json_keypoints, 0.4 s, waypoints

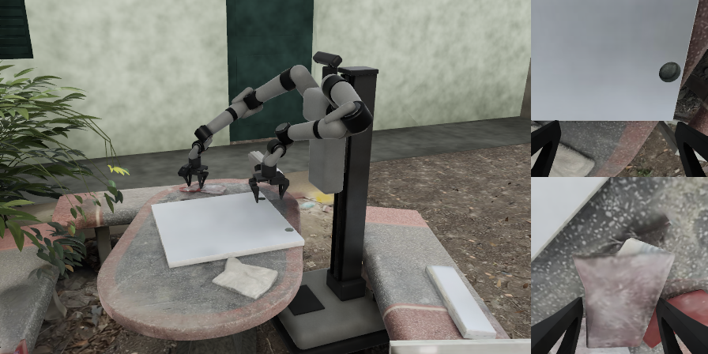R 479 -312 59, 3 0 -100, 74 -68 2, 59. L 301 176 163, -1 -1 -100, -100 1 1, 90. Camera 854 1707 839, -31 -89 -34, -94 33 0
{"right": {"points": [476.0, -311.7, 179.1, 450.5, -285.2, 58.3, 508.5, -338.7, 60.1]}, "left": {"points": [302.0, 177.0, 282.8, 246.5, 176.4, 163.2, 356.0, 175.6, 162.5]}}

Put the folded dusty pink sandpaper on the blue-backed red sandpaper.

{"right": {"points": [473.9, -309.9, 181.1, 447.5, -283.2, 60.9, 503.3, -335.4, 61.3]}, "left": {"points": [301.1, 175.0, 281.8, 245.6, 174.4, 162.2, 355.0, 173.6, 161.5]}}
